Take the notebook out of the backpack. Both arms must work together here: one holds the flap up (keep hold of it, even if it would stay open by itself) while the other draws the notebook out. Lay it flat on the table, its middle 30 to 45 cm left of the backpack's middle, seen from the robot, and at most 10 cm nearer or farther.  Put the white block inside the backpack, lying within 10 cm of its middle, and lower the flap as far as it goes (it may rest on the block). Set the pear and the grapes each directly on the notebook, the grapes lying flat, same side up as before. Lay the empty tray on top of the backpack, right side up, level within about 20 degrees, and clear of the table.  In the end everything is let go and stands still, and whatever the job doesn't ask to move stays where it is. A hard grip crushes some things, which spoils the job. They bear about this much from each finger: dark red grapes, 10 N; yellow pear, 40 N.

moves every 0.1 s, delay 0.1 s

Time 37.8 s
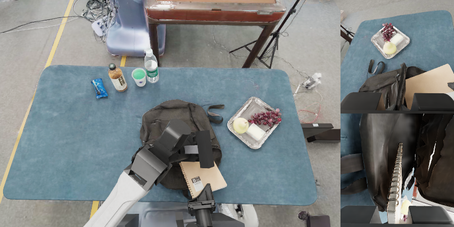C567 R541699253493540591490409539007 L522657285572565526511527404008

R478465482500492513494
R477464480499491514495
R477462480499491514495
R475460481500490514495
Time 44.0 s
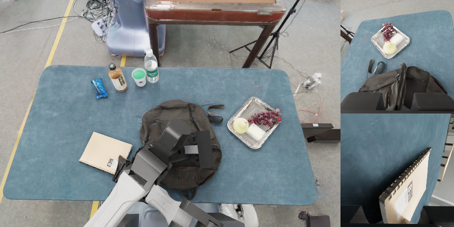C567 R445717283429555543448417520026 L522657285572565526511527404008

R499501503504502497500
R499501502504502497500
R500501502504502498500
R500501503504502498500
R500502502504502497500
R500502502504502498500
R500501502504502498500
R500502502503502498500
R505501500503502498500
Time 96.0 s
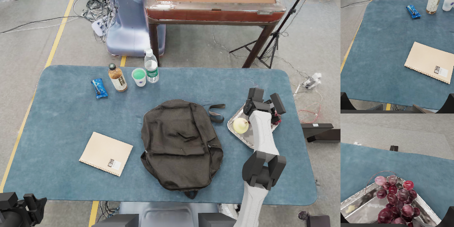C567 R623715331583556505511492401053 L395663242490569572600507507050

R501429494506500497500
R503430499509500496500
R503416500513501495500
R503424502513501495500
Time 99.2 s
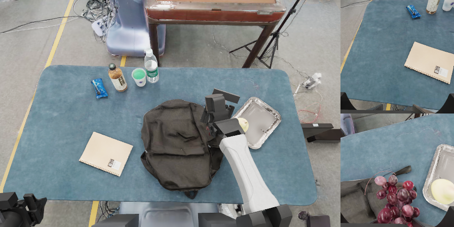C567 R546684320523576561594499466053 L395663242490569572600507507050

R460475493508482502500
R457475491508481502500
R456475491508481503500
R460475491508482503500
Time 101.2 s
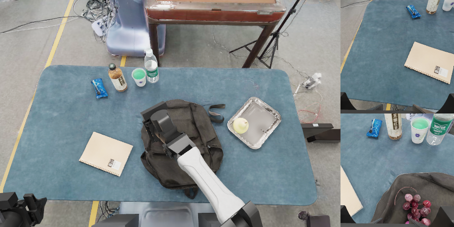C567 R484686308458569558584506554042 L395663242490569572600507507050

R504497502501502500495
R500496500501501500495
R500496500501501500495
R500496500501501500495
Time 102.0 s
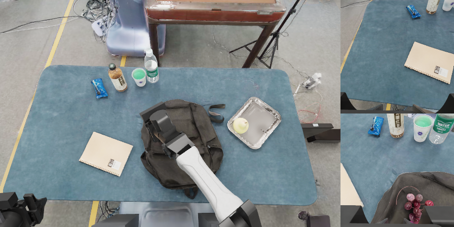C567 R484687308458570557584506554014 L395663242490569572600507507050

R500495500502501500495
R500495500501501501495
R501495499501501501495
R500496499501500501495
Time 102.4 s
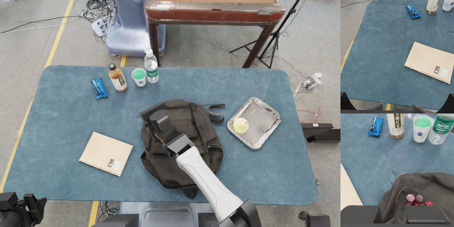C567 R484687308458570558584506554008 L395663242490569572600507507050

R500496499501500500495
R500496498
R501496498
R507493493502502500540
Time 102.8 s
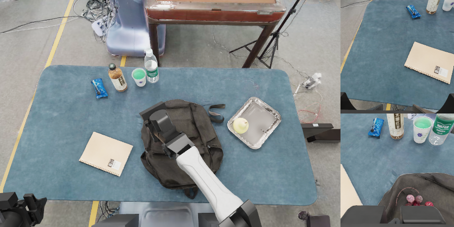C567 R484687308458569558584506554000 L395663242490569572600507507050

R512489488504503501540
R521481480506505501540
R526467476510507503539
R528461475512508504525
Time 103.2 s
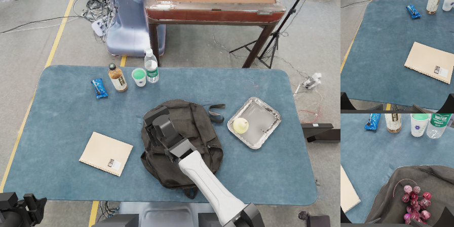C567 R489690304460570560585504552058 L395663242490569572600507507050

R528465476512508504508
R520477483508506502500
R519486484506506501500
R517490485505506501500
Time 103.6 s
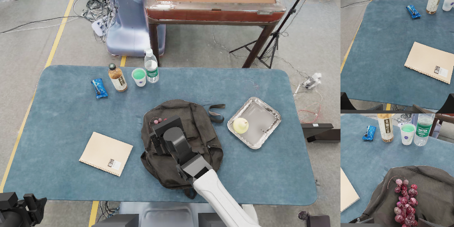C567 R496682298462562569588501547074 L395663242490569572600507507050

R517489483505505502500
R511485489506504503500
R509485490505503503500
R508488490505503502500
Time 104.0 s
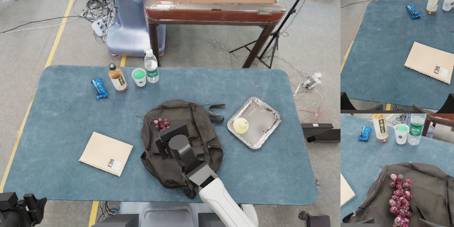C567 R501681295465559573590499543074 L395663242490569572600507507050

R508490489504503502500
R508489490504503502500
R507489490504503503500
R506488490505502503500
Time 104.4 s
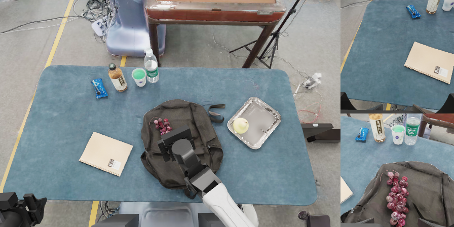C567 R504681293467557575591498541074 L395663242490569572600507507050

R505489490504502503500
R503490492503502502500
R501490494503501502500
R501490495502501502500
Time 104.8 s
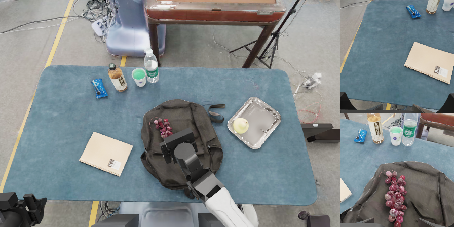C567 R505681292468556577592498540074 L395663242490569572600507507050

R500490495502500502500
R500489495502500502500
R500490495502500502500
R500490495502500502500
R500489495502500502500
R500490495502500502500
R500490495502500502500
R500489495502500502500
R500489495502500502500
R500489495502500502500
R500490495502500502500
R500489495502500502500
R500492496
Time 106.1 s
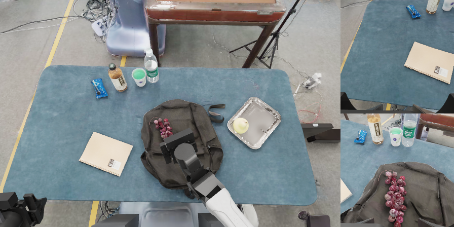C567 R505680292468555577592498540074 L395663242490569572600507507050

R500495496
R500496496
R500496496
R500496496
R500496496
R500496496
R500496497
R500498498
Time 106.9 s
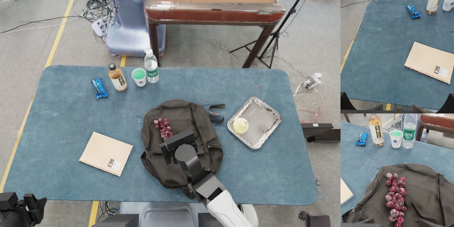C567 R505678291467554578592499540074 L395663242490569572600507507050

hold
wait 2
R500506505498500504500
R500510511496500507500
R498518519493498512500
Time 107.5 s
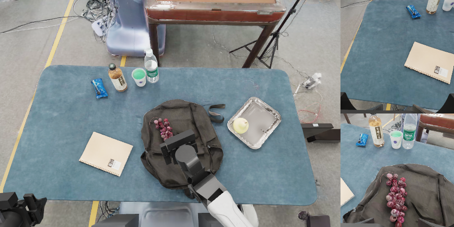C567 R505678291467553578592500540074 L395663242490569572600507507050

R498527527490498515500
R496535527488496515500
R491534524489495515500
R487527519493495512500
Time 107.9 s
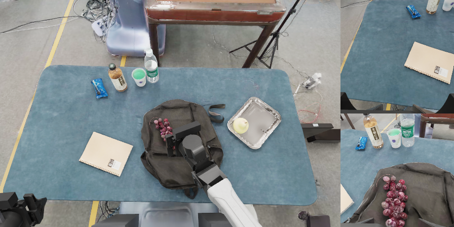C567 R505687300459554573591517538074 L395663242490569572600507507050

R486523515495496508500
R486521513497497504500
R488522514498499502500
R489520514
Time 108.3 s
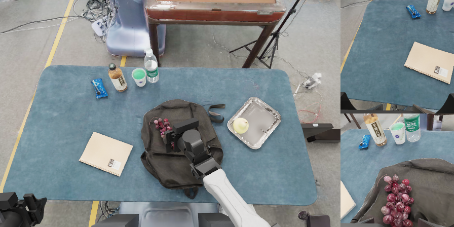C567 R502693303455554571589523539074 L395663242490569572600507507050

R490518513
R491515512
R490514511
R490514512
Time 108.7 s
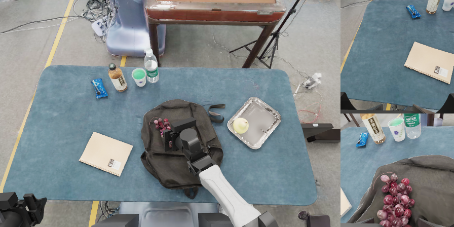C567 R500698304454555570589524539074 L395663242490569572600507507050

R490515512
R492511511
R493509511
R493507512
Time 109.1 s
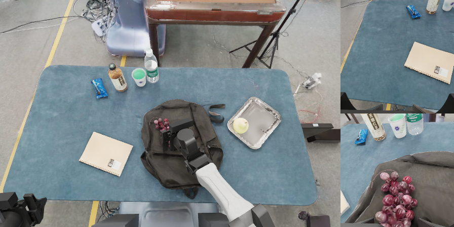C567 R499702305454556569589524540074 L395663242490569572600507507050

R492507512
R492509512
R492508512
R491509512
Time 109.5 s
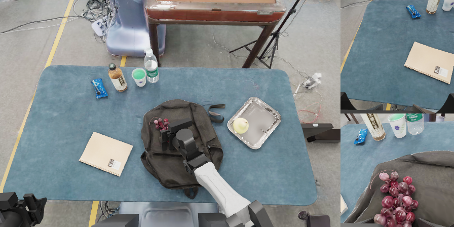C567 R498704306454555570589524539074 L395663242490569572600507507050

R492509510
R493507509
R495507508
R495506508
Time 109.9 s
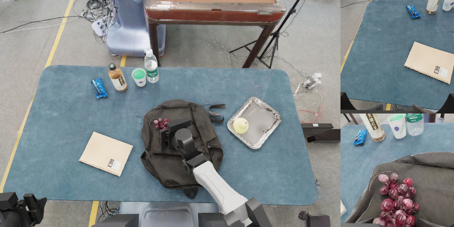C567 R497704307454554571589524539074 L395663242490569572600507507050

R495506508
R495506508
R495506507
R495506507
R496505505
R497504505
R497504505
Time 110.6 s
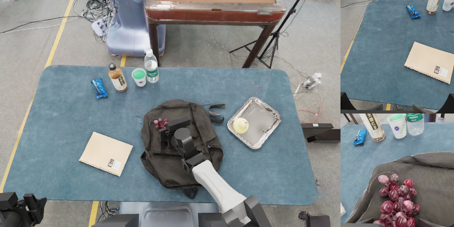C567 R496705308454554570589524539074 L395663242490569572600507507050

R497504505
R497504504
R498504504
R498503503
R499503503
R499503503
R499503503
R499503503
R498503503
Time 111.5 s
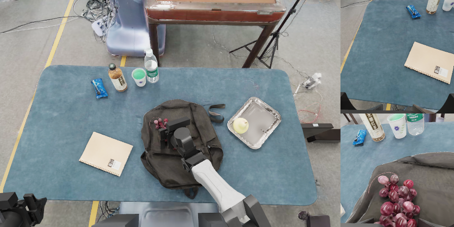C567 R496705308454554570589524539074 L395663242490569572600507507050

R499503502
R500502501
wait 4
R499501502
R499500504
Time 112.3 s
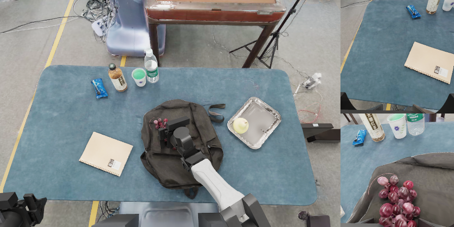C567 R496705309454554570589524539074 L395663242490569572600507507050

R499501503
R499502502
R499504501
R499506500
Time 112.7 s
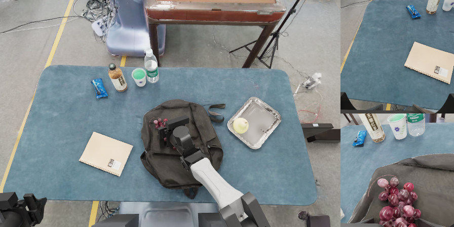C567 R495705310454554570589524539074 L395663242490569572600507507050

R500506499
R500506498
R501506498
R501506498
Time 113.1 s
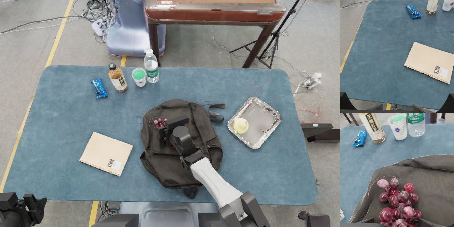C567 R495705310454553571589525539074 L395663242490569572600507507050

R501506498
R501506497
R501506498
R501506497
R501506497
R501506497
R501506497
R501506497
R501506497
R502504496498500501500
R503502495497500503500
R503502494496500505500
R502503493495500506500
R501503492495500507500
R501504492495500507500
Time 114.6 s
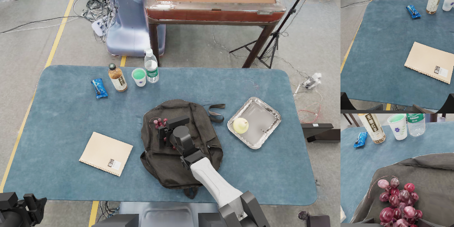C567 R494705310452553570588528538074 L395663242490569572600507507050

R502504492495500506500
R502505492495499505500
R502505492496499504500
R502505492496499503500
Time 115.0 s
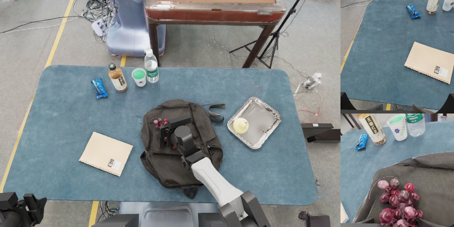C567 R494705310451552570587531538074 L395663242490569572600507507050

R502505492496499502500
R502505492496499502500
R502505492496499502500
R502505492496499502500
R502505492496499502500
R502505492496499502500
R502505492496499502500
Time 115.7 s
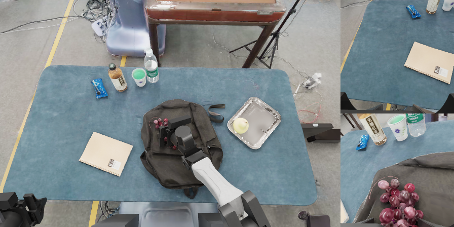C567 R494705310450552570587532538074 L395663242490569572600507507050

R500500500500500500500
hold
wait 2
R501500499500500500495
R503500499501501501495
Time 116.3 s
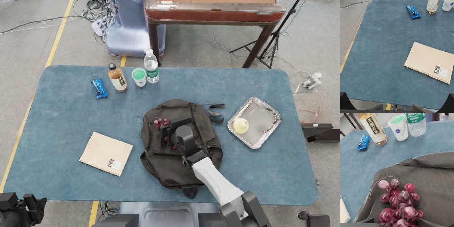C567 R494705310450551569586533538071 L395663242490569572600507507050

R503500498502501501495
R503499497
R503501496
R502501496
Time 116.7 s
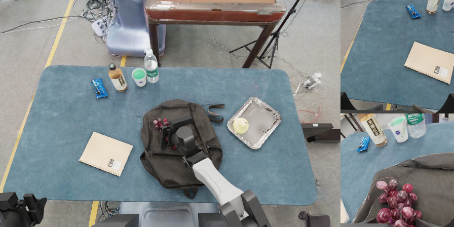C567 R495705310449549571586533539066 L395663242490569572600507507050

R502503495
R502504495
R502506495
R502507494
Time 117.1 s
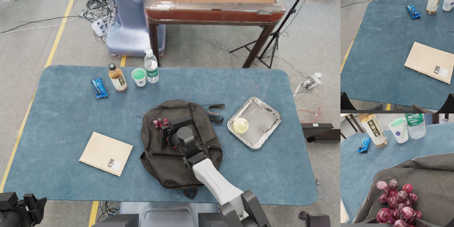C567 R495705310449548571586533539066 L395663242490569572600507507050

R503507494
R503507495
R503507495
R503507495
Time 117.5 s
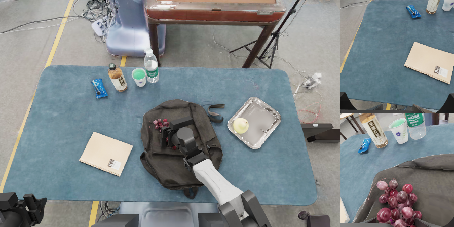C567 R495705310449548572586533539066 L395663242490569572600507507050

R503507495
R503507495
R503507495
R503507495
R503506496499501498500
R503505497500500496500
R504505497499501496495
R504505498500501496495
R504504498500501497495
R503504497499500497495
R503504497499500497495
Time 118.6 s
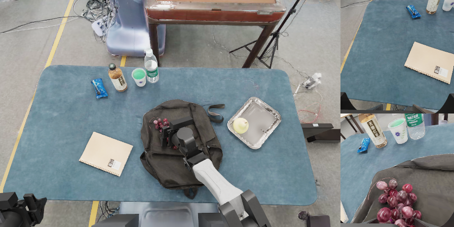C567 R495705311450548572586532539059 L395663242490569572600507507050

R502504497499500498495
R502504497499500498495
R502503497500500498495
R502503497500500498495
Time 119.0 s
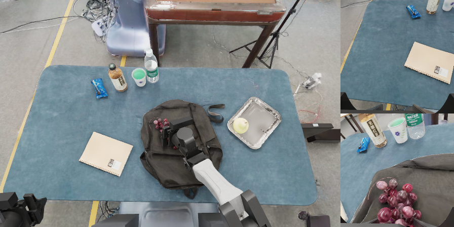C567 R495706310450548572586532539056 L395663242490569572600507507050

R502504497499500498507
R502503497
R502503498
R502503498
